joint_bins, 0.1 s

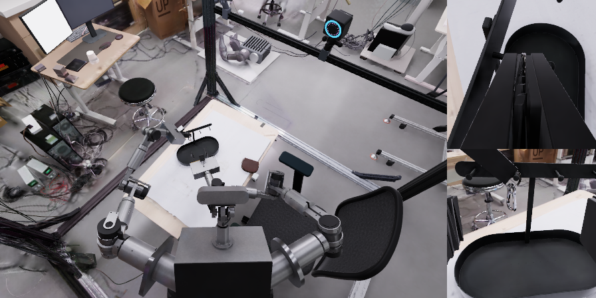R joints 7 92 25 -66 -27 66 78, 546 123 209, 92 32 -22, 33 -94 0, 71. L joints -17 64 -64 -54 -56 69 25, 681 198 195, 42 -58 -70, -81 -59 1, 2. Camera -152 10 1348, 53 -2 -84, -2 -100 1

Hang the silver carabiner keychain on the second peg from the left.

128 128 128 128 128 128 128 255 128 128 128 129 128 128 128 0
